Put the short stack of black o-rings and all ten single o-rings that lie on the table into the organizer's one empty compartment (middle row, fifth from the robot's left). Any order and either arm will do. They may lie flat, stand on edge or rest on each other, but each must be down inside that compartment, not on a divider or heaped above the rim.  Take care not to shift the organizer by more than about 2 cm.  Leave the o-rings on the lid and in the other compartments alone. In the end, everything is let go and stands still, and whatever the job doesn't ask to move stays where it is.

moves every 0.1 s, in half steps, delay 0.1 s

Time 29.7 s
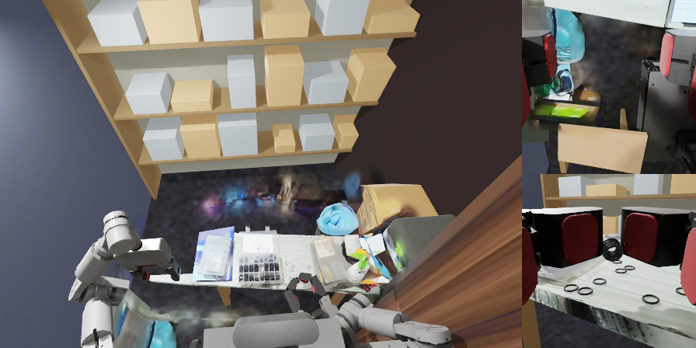C550 R534801355456488589589501545002e571763301 L393782347500600499600500503106e358718315

R491480516508500503500e514502515
R492480519507500505500e517502517
R491480516507498505500
R493478517508500503500
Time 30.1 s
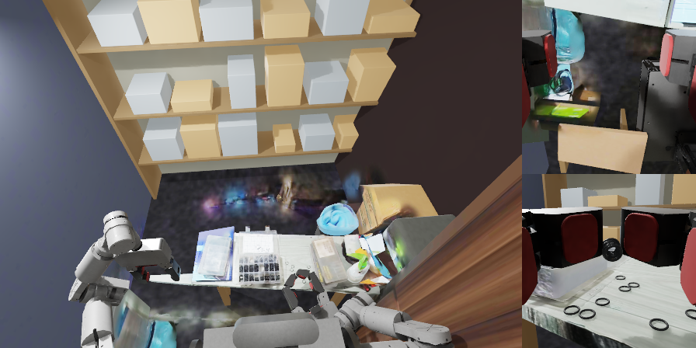C550 R532796359456483588589502545002e573763303 L393782347500600499600500503106e358718315

R490478518508500503500
R490480518508500503500
R494486513506500502500e513502509
R498494506e513504509
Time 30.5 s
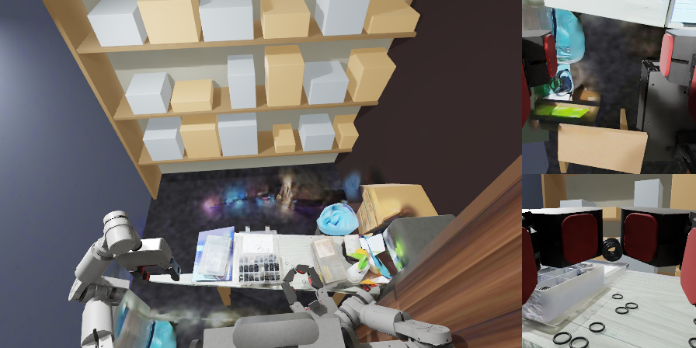C550 R531793362456478587589501545002e573762304 L393782347500600499600500503106e358718315

hold
hold
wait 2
R497502500499502502500e498500499
R487510501494504501500e495500497
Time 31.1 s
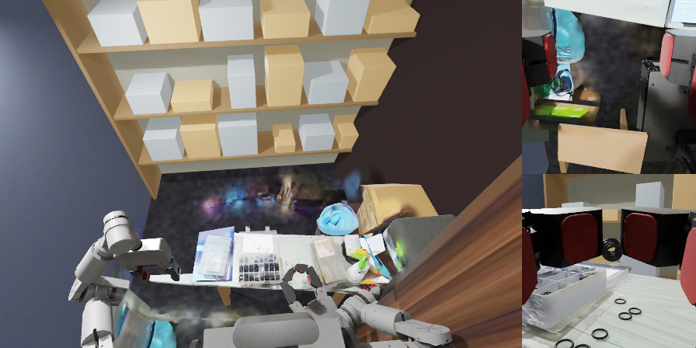C550 R530792362456477587589501545002e574762305 L393782347500600499600500503106e358718315

R477522501491508499500e491498499
R464528502487512498500e488498496
R449530503484514498500e485496497
R437528502482514497500e483496496
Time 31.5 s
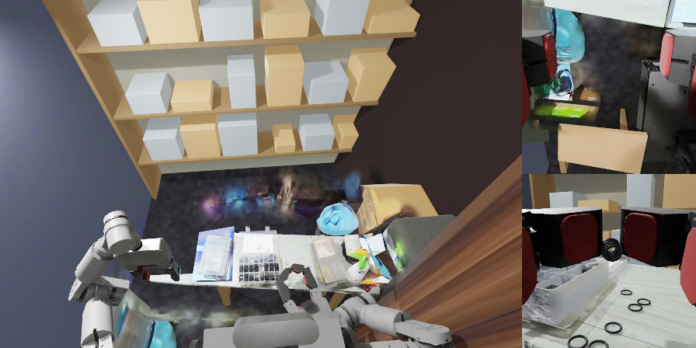C550 R525796364463484591592503538002e572762305 L393782347500600499600500503106e358718315

R432522506482514497500e482496497
R425514509484512498500e483496496
R426506514485510497500e485496497
R430498519486508495500e487496501
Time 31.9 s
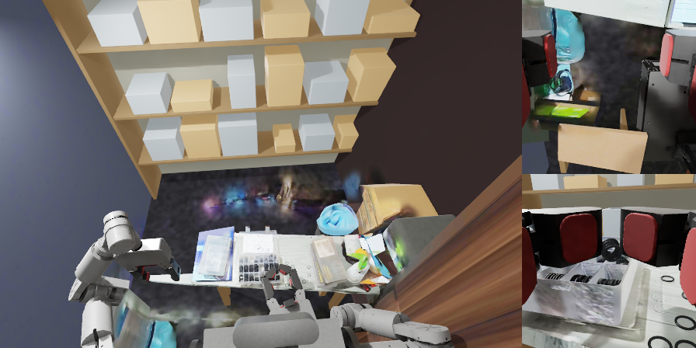C550 R511801366472496596596504528002e569761304 L393782347500600499600500503106e358718315

R438490522492506494500e490498500
R447484524493506495500e491500496
R458486522493506495500e492500497
R469488520495504497500e494500498
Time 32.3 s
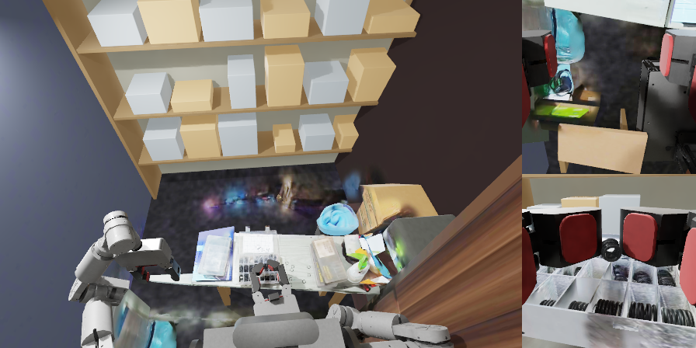C550 R498798371478504597597502522002e567760304 L393782347500600499600500503106e358718315

R483492510e498500499
R495496504e498500499
hold
hold
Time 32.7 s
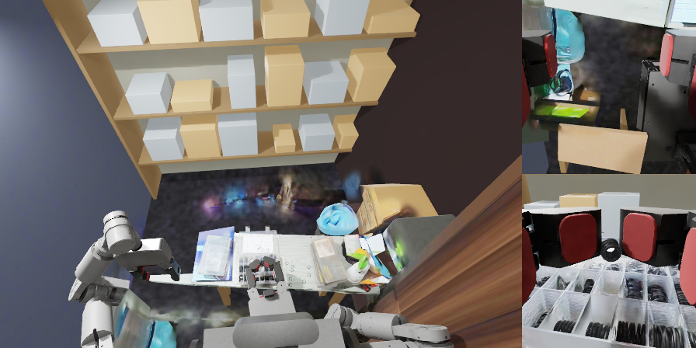C550 R496797373478505597598501522002e566760304 L393782347500600499600500503106e358718315

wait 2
R501508498
R500516497
R500518497
R500512497
R501510498e512516486
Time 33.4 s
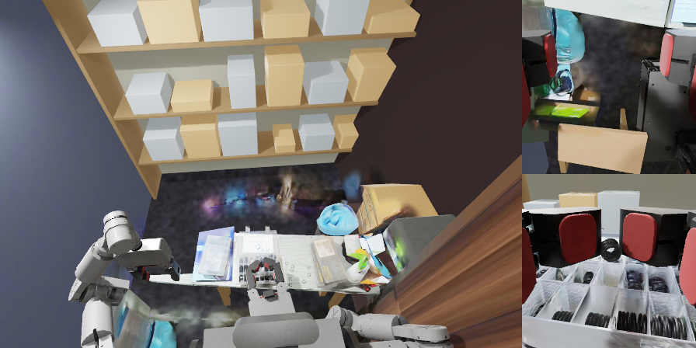C550 R496799372478505597598501522002e567761303 L393782347500600499600500503106e358718315

R500510500e514520483
R498506499
R500504500
R500500500500500500540
